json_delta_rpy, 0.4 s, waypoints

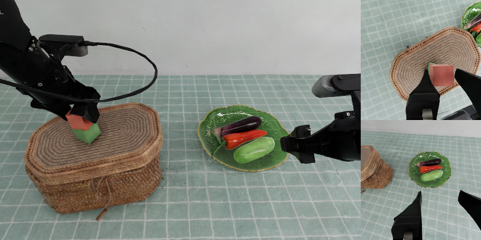R 299 -193 208, 64 21 -74, 22 -97 -8, 78. L 367 212 213, 33 -17 -93, -30 -95 6, 55. Camera 16 33 517, 74 -2 -68, -2 -100 1

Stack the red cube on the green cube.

{"right": {"position": {"x": 0.2, "y": -0.2, "z": 0.1}, "rotation": {"roll": -0.1, "pitch": 0.0, "yaw": 0.0}}, "left": {"position": {"x": -9.1, "y": 3.0, "z": 44.0}, "rotation": {"roll": 0.4, "pitch": -6.5, "yaw": 1.4}, "grip": 0.57}}
